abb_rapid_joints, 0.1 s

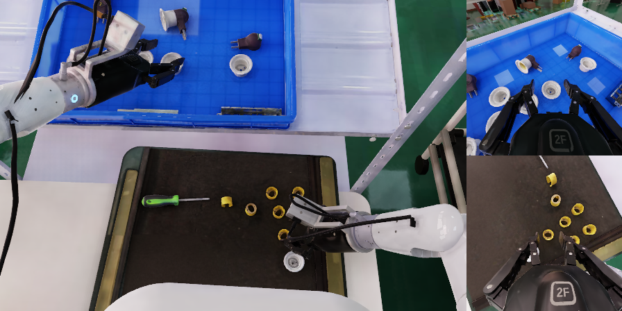R joints 82 -58 -73 44 -77 -55 21, 483 -141 90, 19 46 -87, 92 -38 0, 43. L joints -98 63 60 -37 81 38 -44, 767 147 364, 75 -44 -49, -53 -84 -7, 65. Camera 222 -29 1033, 43 3 -90, 7 -100 0
T_ROB_R: MoveAbsJ [82.0,-57.8,-73.2,43.5,-77.1,-55.3,20.6], vmax, fine, tool0;
T_ROB_R: g_MoveTo 42.6;
T_ROB_L: MoveAbsJ [-97.7,62.8,60.1,-37.0,80.9,38.2,-44.0], vmax, fine, tool0;
T_ROB_L: g_MoveTo 64.9;

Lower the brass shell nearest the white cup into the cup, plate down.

T_ROB_R: MoveAbsJ [82.1,-58.0,-73.2,43.3,-77.0,-55.4,20.3], vmax, fine, tool0;
T_ROB_R: g_MoveTo 42.9;
T_ROB_L: g_MoveTo 66.0;
